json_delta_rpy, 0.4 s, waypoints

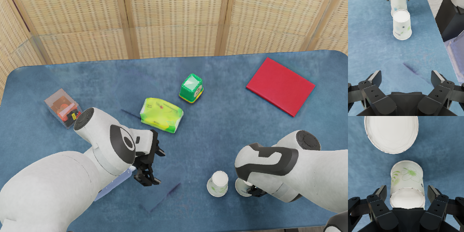R 321 -218 71, 4 24 -97, -98 17 0, 70. L 344 80 152, -10 -53 -84, -99 17 0, 85. Camera -21 49 1121, 49 -2 -87, -4 -100 0

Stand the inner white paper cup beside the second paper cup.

{"right": {"position": {"x": -0.3, "y": -0.6, "z": 44.4}, "rotation": {"roll": 0.5, "pitch": -0.1, "yaw": 0.0}, "grip": 1.00}, "left": {"rotation": {"roll": 0.0, "pitch": 0.0, "yaw": -0.1}}}
